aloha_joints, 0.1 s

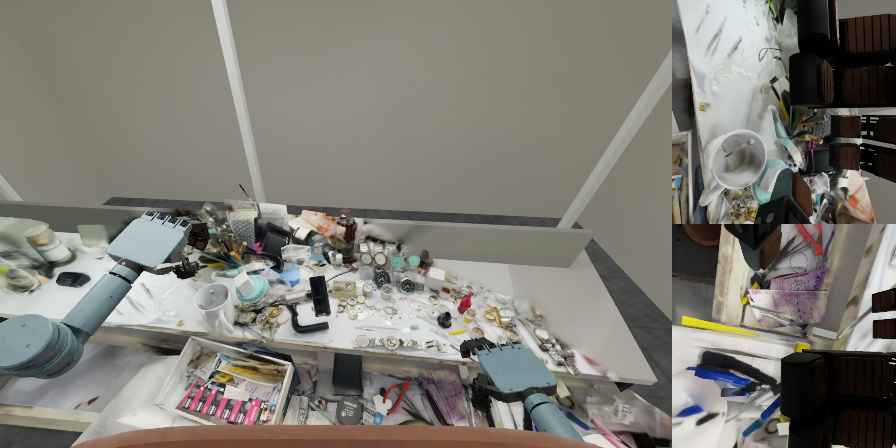R joints 123 -44 -22 108 -53 -82 -68, 318 -331 16, -23 -6 -97, -91 37 19, 106, tips -76 -55 119, -107 -175 113, -83 -188 109, -14 -81 61, 5 -92 52. L joints -152 -36 0 118 46 -56 80, 508 330 249, 26 3 -97, 96 11 26, 36, tips -73 78 104, -75 121 111, -53 135 111, -12 83 62, 8 92 53. Torso joints 254. Base. Camera 57 0 704, 78 1 -63, 1 -100 -1
[-2.650, -0.632, -0.003, 2.052, 0.809, -0.975, 1.399, 0.24, -0.073, 0.078, 0.104, -0.075, 0.121, 0.111, -0.053, 0.135, 0.111, -0.012, 0.083, 0.062, 0.008, 0.092, 0.053, 2.152, -0.762, -0.391, 1.882, -0.932, -1.440, -1.193, 0.73, -0.076, -0.055, 0.119, -0.107, -0.175, 0.113, -0.083, -0.188, 0.109, -0.014, -0.081, 0.061, 0.005, -0.092, 0.052, 0.254, 0.000, 0.000, 0.000]

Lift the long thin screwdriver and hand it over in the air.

[-2.650, -0.632, -0.003, 2.052, 0.809, -0.975, 1.399, 0.25, -0.073, 0.078, 0.104, -0.075, 0.121, 0.111, -0.053, 0.134, 0.111, -0.012, 0.083, 0.062, 0.008, 0.092, 0.053, 2.159, -0.722, -0.379, 1.885, -0.939, -1.386, -1.110, 0.72, -0.075, -0.056, 0.119, -0.107, -0.175, 0.113, -0.083, -0.189, 0.108, -0.014, -0.081, 0.062, 0.005, -0.092, 0.053, 0.254, 0.000, 0.000, 0.000]
